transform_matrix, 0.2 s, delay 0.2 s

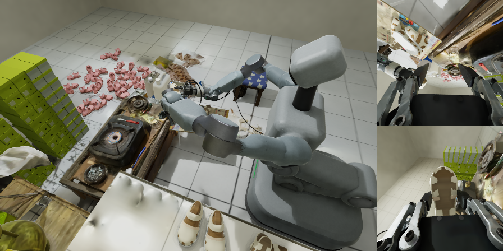R 697 -187 215, 77 58 27, 30 4 -95, 56. L 629 45 226, 33 -40 -86, 69 72 -8, 73. Camera 220 738 1093, 24 -59 -77, -93 -37 0
right matrix: 0.565 0.299 0.769 0.697 -0.813 0.042 0.581 -0.187 0.142 -0.953 0.267 0.215; gripper: 0.056
left matrix: -0.651 0.685 0.326 0.629 0.560 0.724 -0.403 0.045 -0.512 -0.080 -0.855 0.226; gripper: 0.073

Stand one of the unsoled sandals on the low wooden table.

right matrix: 0.514 0.357 0.780 0.714 -0.851 0.099 0.515 -0.183 0.107 -0.929 0.355 0.223; gripper: 0.015
left matrix: -0.707 0.640 0.303 0.637 0.365 0.696 -0.618 0.019 -0.606 -0.326 -0.725 0.225; gripper: 0.072
